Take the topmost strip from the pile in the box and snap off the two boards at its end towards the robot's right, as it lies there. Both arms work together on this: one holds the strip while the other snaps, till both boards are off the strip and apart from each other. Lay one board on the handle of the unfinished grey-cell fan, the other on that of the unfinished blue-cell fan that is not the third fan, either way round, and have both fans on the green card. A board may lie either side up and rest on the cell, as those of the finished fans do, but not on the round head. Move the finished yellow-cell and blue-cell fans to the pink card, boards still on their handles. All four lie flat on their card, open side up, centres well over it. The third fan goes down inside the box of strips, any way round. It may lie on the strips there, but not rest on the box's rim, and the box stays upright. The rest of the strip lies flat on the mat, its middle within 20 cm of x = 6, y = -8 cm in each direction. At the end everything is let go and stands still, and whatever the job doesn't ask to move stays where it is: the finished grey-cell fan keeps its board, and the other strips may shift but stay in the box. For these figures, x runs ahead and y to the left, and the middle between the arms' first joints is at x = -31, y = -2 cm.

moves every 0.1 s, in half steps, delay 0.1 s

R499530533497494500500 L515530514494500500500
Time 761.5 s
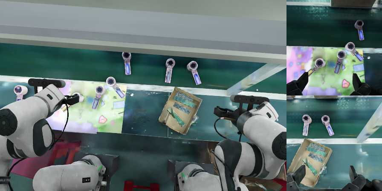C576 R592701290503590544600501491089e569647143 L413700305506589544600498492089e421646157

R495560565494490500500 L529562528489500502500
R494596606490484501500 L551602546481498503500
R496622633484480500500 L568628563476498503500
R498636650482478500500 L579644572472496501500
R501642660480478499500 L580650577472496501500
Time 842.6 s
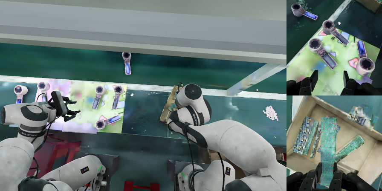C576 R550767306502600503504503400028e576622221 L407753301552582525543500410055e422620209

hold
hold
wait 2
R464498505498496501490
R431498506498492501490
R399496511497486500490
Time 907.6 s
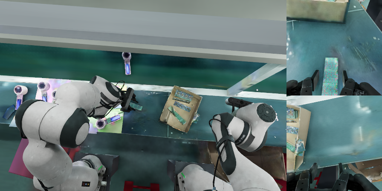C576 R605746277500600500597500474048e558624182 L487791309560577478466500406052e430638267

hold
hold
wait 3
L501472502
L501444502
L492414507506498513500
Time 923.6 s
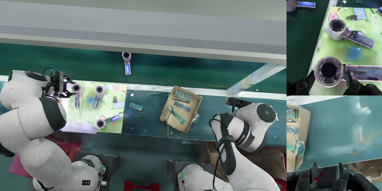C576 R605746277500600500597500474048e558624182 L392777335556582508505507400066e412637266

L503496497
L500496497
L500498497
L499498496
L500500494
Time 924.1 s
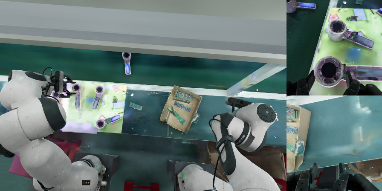C576 R605746277500600500597500474048e558624182 L393776335557582508505507400066e412637266

L500500494
L500500494
L500500494
hold
hold
hold
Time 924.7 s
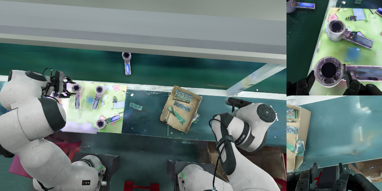C576 R605746277500600500597500474048e558624182 L393776335556582508504507400066e412636266

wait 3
L498512501
L498524501
L498532501
L498538504
L497540508
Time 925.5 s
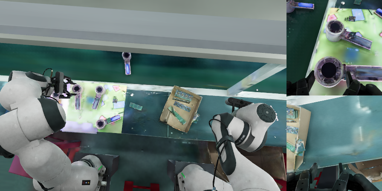C576 R605746277500600500597500474048e558624182 L393777334557582507505506400066e411636265

L496540511e481520521
L495534515e483516517
L490528516
L486522515
L486522515504500505490
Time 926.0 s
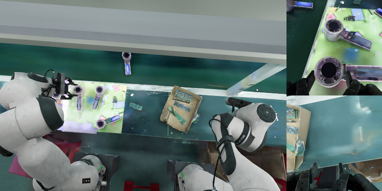C576 R605746277500600500597500474048e558624182 L394780333558581507505505400066e409637266

L489520515504502505514
L492520515503502503514
L495516512503500503514
L495512510501500502508
L498508504
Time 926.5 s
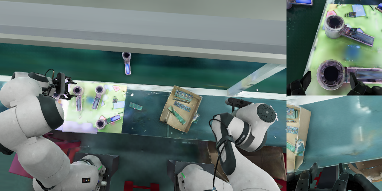C576 R605746277500600500597500474048e558624182 L393782334556582507504506400080e409638268

L500502503
hold
hold
hold
hold
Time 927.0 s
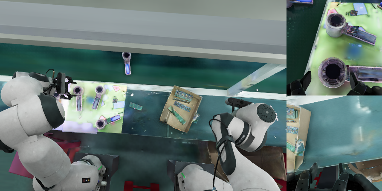C576 R604746277500600500597500474048e558624182 L392783335556582508504507400080e409638268

L500496497
L489478496
L476460494
L469424492
L471388488e485448425
L519388473495478507495e509422379
L568398462492452515495
L617440446487432522491
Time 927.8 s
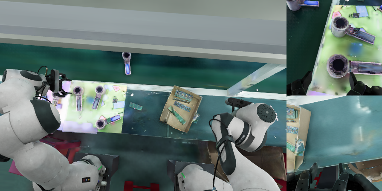C576 R604746277500600500597500474048e558624182 L387772337553584513509509401076e409634261

L652474431484424527494
L666500425480418528490
L661510426480414528495
L651514430477410525491
L641516436477410522495
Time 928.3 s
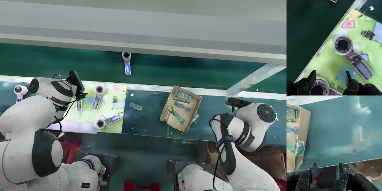C576 R604746277500600500597500474048e558624182 L411770330528593522552505415063e417624242

L635518439473408521490
L640520442469402519494
L655524440465392517491
L675530436461382516495e536506511
L681540433459380514495e543512529
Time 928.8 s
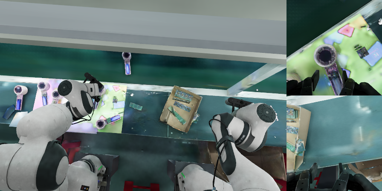C576 R604746277500600500597500474048e558624182 L429773324511598516581501442047e423623239

L684554428456382514500e552518545
L654552433461398513500e546518544
L617546446466418513500e541518544
L579538463475440514500e531516539
L544526478484462512500
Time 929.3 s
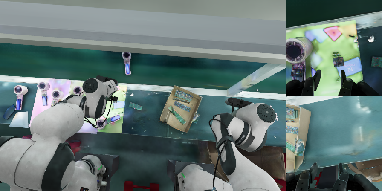C576 R604746277500600500597500474048e558624182 L448777317505600506597497477046e427624240

L514516488489480509500
L496508493492488507500
L493502492494494505500
L493500492494496505500
L493500492494498505500
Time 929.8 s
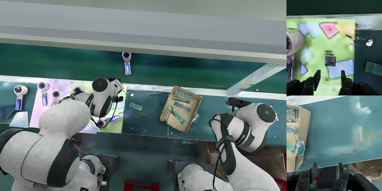C576 R604746277500600500597500474048e558624182 L453780316502600502599498489046e429625244

L493498495495498504500
L496498498
L494500500
L497500500
hold
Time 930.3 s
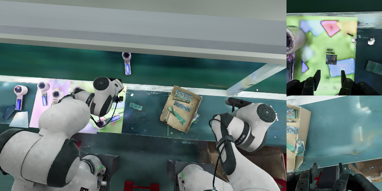C576 R604746277500600500597500474048e558624182 L452780315500600500599500490046e429625244

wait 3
L501520513500504500500
L501538523500508500500
L502556527500510500500
L502568530502510499500
L502568527503510497500
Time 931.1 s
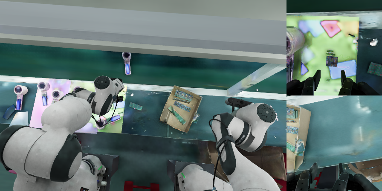C576 R604746277500600500597500474048e558624182 L452783316499600499599501489046e430627248

L503564521503508497500
L503552516503506497500
L506538513505506496500
L506524513505506496500
L508514512506506498500
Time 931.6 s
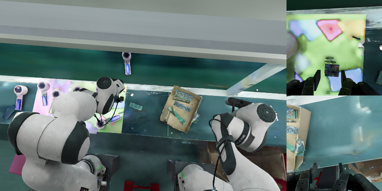C576 R604746277500600500597500474048e558624182 L451792318499600497599501487046e433631257

L506508510505504496500
L506504510506504498500
L507504508505504496460
L507504508505504496460
L505506506505504496460
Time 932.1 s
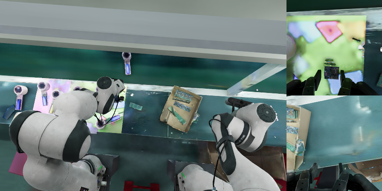C576 R604746277500600500597500474048e558624182 L452793319499600498599501487038e433632258

L504506502503502497466
L503504500502500499473
L503504500502500499472
L503504500502500499473
L503504500
L503504500
L503504500
L503504500
L503482500
L503460500
L503434500
L503412497
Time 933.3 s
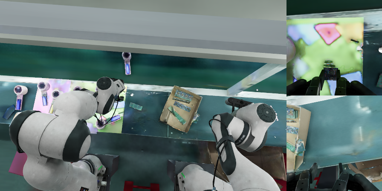C576 R604746277500600500597500474048e558624182 L452792320499600500599501485027e433632257

L499398490
L497394481
L496418477
L493444474
L491468471
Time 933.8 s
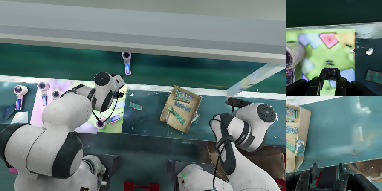C576 R604746277500600500597500474048e558624182 L453779323501600503599500485027e430627248

L491482471493498501490
L492486472493498501490
L493484477493498501490
L494484481
L497484487
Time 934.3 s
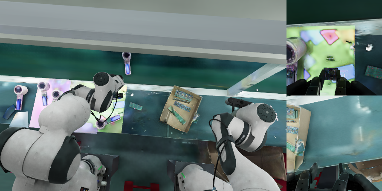C576 R604746277500600500597500474048e558624182 L452778320500600500599500485027e429625245

L499490493
L499496496
hold
L500504503
L501504504
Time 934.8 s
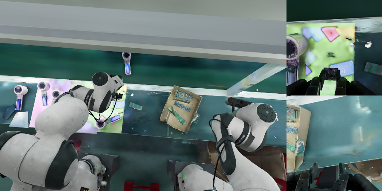C576 R604746277500600500597500474048e558624182 L452775319500600500599500486027e428624243

L501504504
L503504503
L503504503
L503504503
L503504503
L503504503
L503504503
L501504504
L501504504
L502502506
L502500506
L502500506
hold
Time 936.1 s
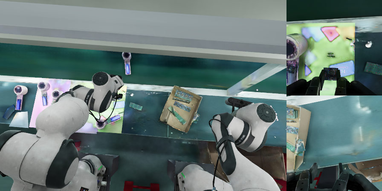C576 R604746277500600500597500474048e558624182 L452776319500600499599500486027e428625243

hold
hold
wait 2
L472490501501498502490
L445480500501496502490
L405478500501492502490
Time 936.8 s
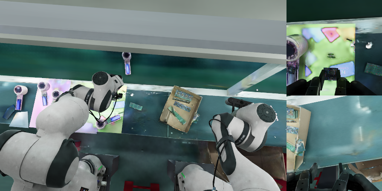C576 R604746277500600500597500474048e558624182 L450776320500600499599500487027e427625243

L374478498500490500490
L355480491500488500490
L347484485500488500490
L351488481500488500490
L357488481500488500490
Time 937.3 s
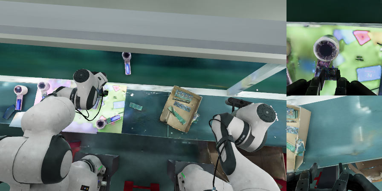C576 R604746277500600500597500474048e558624182 L428775322500600500600500494027e423624243

L361490483502488499490
L363492486502488499490
L372492487502488499490
L382494492502490499490
L422494496502494499490
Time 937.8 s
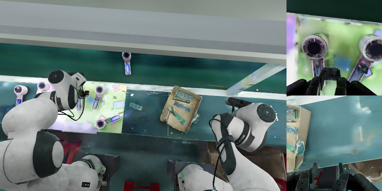C576 R604746277500600500597500474048e558624182 L402775321500600500600500503027e417624242

L459496499
L487498501
hold
hold
hold
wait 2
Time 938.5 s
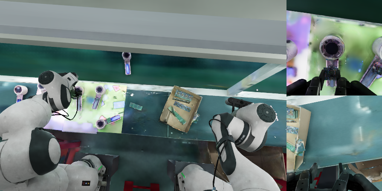C576 R604746277500600500597500474048e558624182 L394774321500600501600500505027e415624242

hold
hold
hold
hold
hold
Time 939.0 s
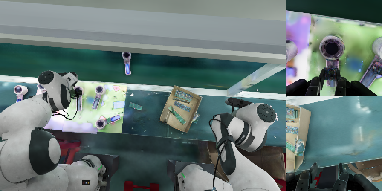C576 R604746277500600500597500474048e558624182 L394774321500600501600500505027e415624242

hold
L502514496
L502530493
L501544492500498500490
L499552493
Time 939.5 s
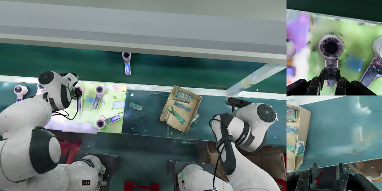C576 R604746277500600500597500474048e558624182 L395776320501600499600499505027e415624243

L496548501
L495540504
L494532508
L494526511505500503490
L492516512505500503490
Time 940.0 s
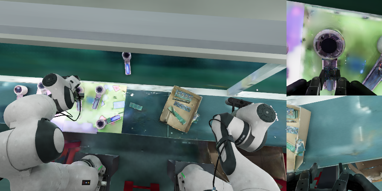C576 R604746277500600500597500474048e558624182 L395783318502600498600499506027e416627249

L492510512505500503490
L494506511505500503490
L494504511505500503490
L494504508505500503490
L494504505
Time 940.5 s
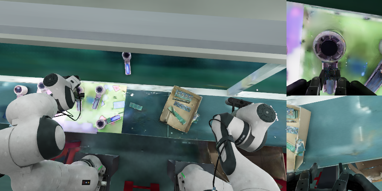C576 R604746277500600500597500474048e558624182 L395784319501600498600499506027e416627251

L497502503
hold
hold
hold
L502500496
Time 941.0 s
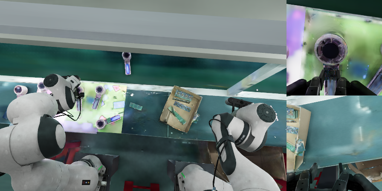C576 R604746277500600500597500474048e558624182 L394785320500600500600500506027e416628252

L502500496
L502500496
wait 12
L502498499500500500523
L502498499500500500523
L502498499500500500523
L500496503500500500515
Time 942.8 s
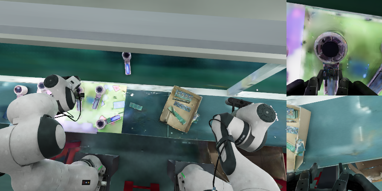C576 R604746277500600500597500474048e558624182 L394785319500600500600500506039e416628252

L500496506500500500506
L500496506
L500496506
L500498506
hold
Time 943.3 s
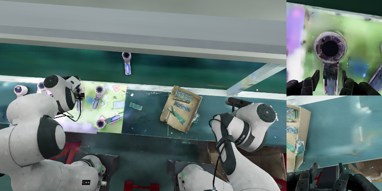C576 R604746277500600500597500474048e558624182 L394784319500600500600500506050e416628251

hold
hold
hold
L499476498
L499452496
L499424493
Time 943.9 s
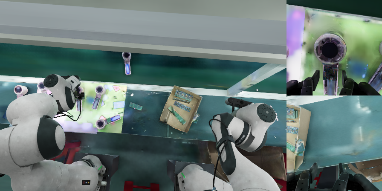C576 R604746277500600500597500474048e558624182 L395783320500600500600500505050e416627250

L501402492
L537416521504500499505
L572438549507504499505
L608470576508508501509
L628494593507510502505
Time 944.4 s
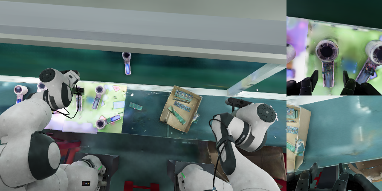C576 R604746277500600500597500474048e558624182 L399770325500600503600500503055e416623240

L633510604506510500509
L630520613506508500505
L625526619507508499509
L623528624507506499505
L626530627509506498509
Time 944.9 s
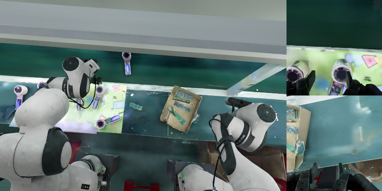C576 R604746277500600500597500474048e558624182 L424767342500600509600501494068e423626247

L627530628509506498505
L630532628510508496509
L630532628510508496505
L630532628510508496509
L628534630509506498505
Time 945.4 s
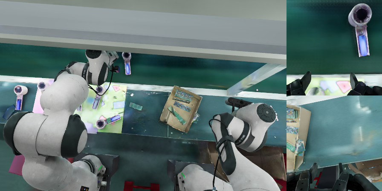C576 R605746277500600500597500474048e558624182 L448768363502599515599500487081e431633260

L619534622509506498507
L610534611507506499500
L571534579
L538532549
L509530526
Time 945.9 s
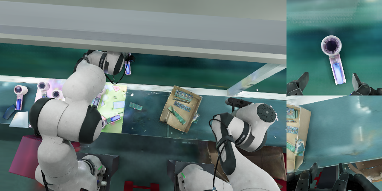C576 R605746277500600500597500474048e558624182 L469769381504598522598500481089e439642270

L496526514
L492522507
L493518504
L494514502
L498508501
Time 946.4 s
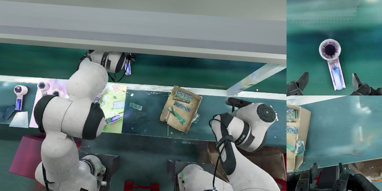C576 R604746277500600500597500474048e558624182 L469772383504598521598500482089e440645273

hold
hold
L503496497
L503496497
L500498497
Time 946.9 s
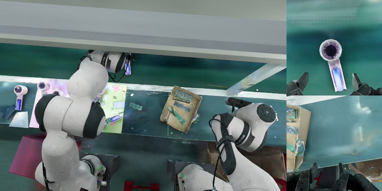C576 R604746277500600500597500474048e558624182 L469772384503598521598500482089e440646274

hold
hold
hold
hold
hold
L500498497
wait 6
L502508517
L503518540
L504528563
L508540583
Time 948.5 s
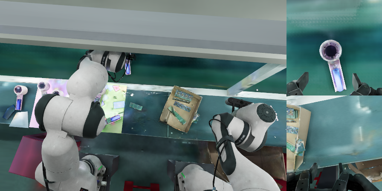C576 R604746277500600500597500474048e558624182 L469772385503598520598500483089e440647274

L510556582
L510568576
L511574559
L511574543
L512570532
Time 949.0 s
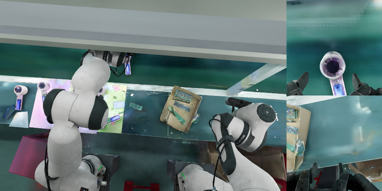C576 R604746277500600500597500474048e558624182 L469780394503598520599501484089e441656281

L511566528
L511548525
L508534525
L508520525503502497460
L510514523505502496460
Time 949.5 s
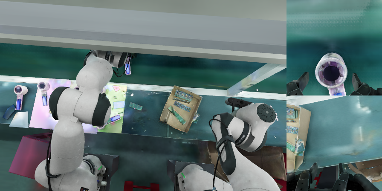C576 R604746277500600500597500474048e558624182 L469787395502598518599501484087e442662285

L508514522503502497460
L510516518503502497460
L507516515503502497460
L506516510503502497460
L507514508502502499460
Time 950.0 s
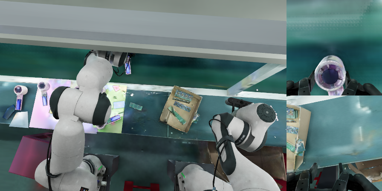C576 R604746277500600500597500474048e558624182 L470787397503598519599501484060e442663285

L505514506502502499460
L504514505
L504514502
L504514502
L504514502
L504492502
L503470500
L506440489
L509410477
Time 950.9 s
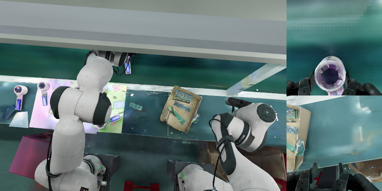C576 R604746277500600500597500474048e558624182 L470786398503598520599501483060e442662285

L510408454
L511414430
L504440428
L499460435
L494474450
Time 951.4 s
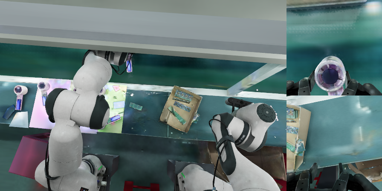C576 R604746277500600500597500474048e558624182 L473776396505597522598500482060e442656281

L490480461
L491482468
L491480471
L493480474
L493484480
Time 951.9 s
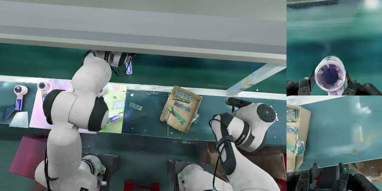C576 R604746277500600500597500474048e558624182 L473775392504598521598500481060e441654279

L494490487
L495498494
hold
L501506504
L502506506
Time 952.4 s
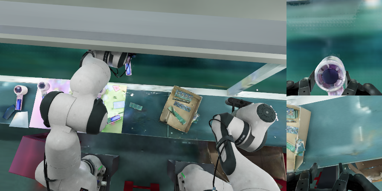C576 R604746277500600500597500474048e558624182 L472773389503598520599500483060e441651277

L504504507
L504504507
L502504509
L502504509
L502504509
L502504509
L502504509
L502502506
L501502504
hold
